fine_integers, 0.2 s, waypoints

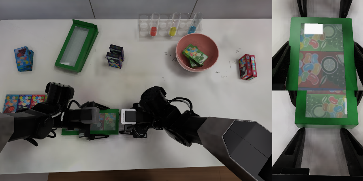R 264 57 12, 0 78 -62, 100 0 0, 52. L 268 116 13, -1 -79 -61, -100 1 0, 86. Camera 183 14 622, 30 -1 -95, -2 -100 0
26352,5679,1246,-16845,-16833,-8134,5204,26812,11587,1309,16672,-16828,8127,8641

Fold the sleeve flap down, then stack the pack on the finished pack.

26531,4494,1780,-16829,-16850,-8249,5090,26812,11575,1311,16662,-16823,8131,8028
